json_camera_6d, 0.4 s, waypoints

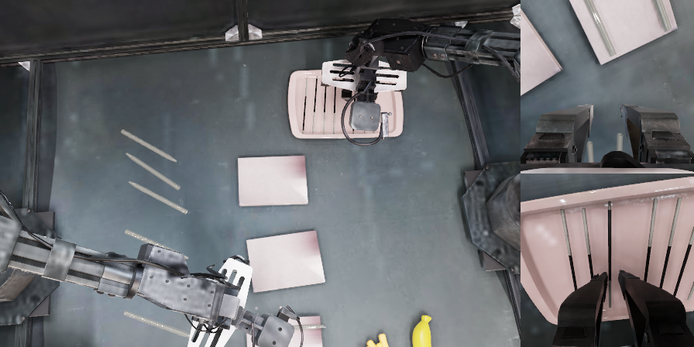R 185 -150 1021, 0 31 95, -100 -9 3, 9. L -65 231 858, 0 32 95, -39 87 -30, 28. Camera 937, -1 -32 -95
{"right": {"position": [0.185, -0.150, 1.021], "rotation": [-0.097, 0.945, -0.311, -0.995, -0.092, 0.033], "gripper": 0.009}, "left": {"position": [-0.065, 0.231, 0.858], "rotation": [0.922, 0.366, -0.125, -0.387, 0.873, -0.297], "gripper": 0.028}}

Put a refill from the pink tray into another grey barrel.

{"right": {"position": [0.187, -0.147, 1.023], "rotation": [-0.096, 0.943, -0.319, -0.995, -0.087, 0.041], "gripper": 0.009}, "left": {"position": [-0.110, 0.178, 0.874], "rotation": [0.926, 0.353, -0.136, -0.378, 0.879, -0.291], "gripper": 0.028}}
